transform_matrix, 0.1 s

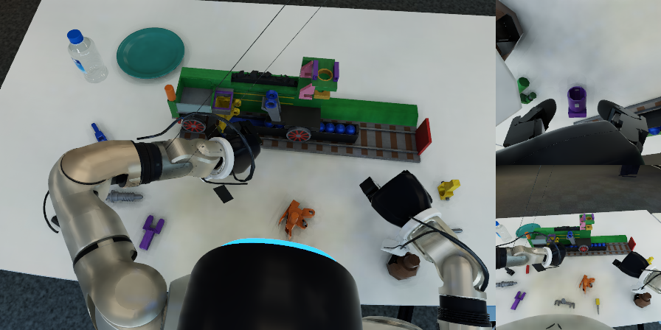R 279 -233 45, 42 -23 -88, 51 86 1, 55, tips -17 46 134, -20 111 132, -51 38 63. L 368 111 73, 85 39 -36, 3 -72 -70, 21, tips 4 65 125, 5 93 131, 43 37 57. Camera -4 10 699, 44 6 -90, 14 -99 0
right matrix: -0.756 0.506 0.416 0.279 0.449 0.863 -0.232 -0.233 -0.476 0.012 -0.879 0.045; gripper: 0.055; thumb: -0.017 0.046 0.134; index: -0.020 0.111 0.132; middle: -0.051 0.038 0.063
left matrix: 0.529 0.032 0.848 0.368 -0.580 -0.716 0.389 0.111 0.619 -0.698 -0.360 0.073; gripper: 0.021; thumb: 0.004 0.065 0.125; index: 0.005 0.093 0.131; middle: 0.043 0.037 0.057

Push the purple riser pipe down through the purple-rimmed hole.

right matrix: -0.756 0.508 0.413 0.283 0.448 0.861 -0.240 -0.237 -0.478 0.004 -0.878 0.024; gripper: 0.052; thumb: -0.018 0.046 0.134
left matrix: 0.572 -0.092 0.815 0.343 -0.539 -0.791 0.289 0.097 0.618 -0.605 -0.502 0.085; gripper: 0.028; thumb: 0.004 0.066 0.125
